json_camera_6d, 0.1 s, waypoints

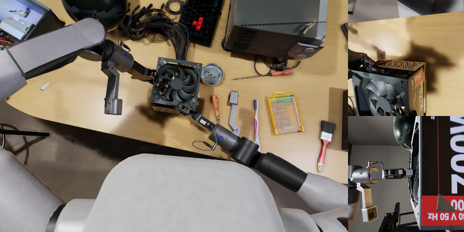R 9 -33 728, -84 -54 11, 1 18 98, 37. L -67 -117 750, 48 21 85, -86 -5 50, 12. Camera 834, 0 -19 -98
{"right": {"position": [0.009, -0.033, 0.728], "rotation": [0.550, -0.822, 0.150, 0.007, 0.184, 0.983], "gripper": 0.037}, "left": {"position": [-0.067, -0.117, 0.750], "rotation": [-0.149, 0.976, -0.157, -0.862, -0.051, 0.505], "gripper": 0.012}}

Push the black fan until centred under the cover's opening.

{"right": {"position": [0.003, -0.036, 0.726], "rotation": [0.566, -0.811, 0.147, 0.007, 0.183, 0.983], "gripper": 0.038}, "left": {"position": [-0.066, -0.116, 0.749], "rotation": [-0.154, 0.976, -0.153, -0.861, -0.056, 0.506], "gripper": 0.000}}
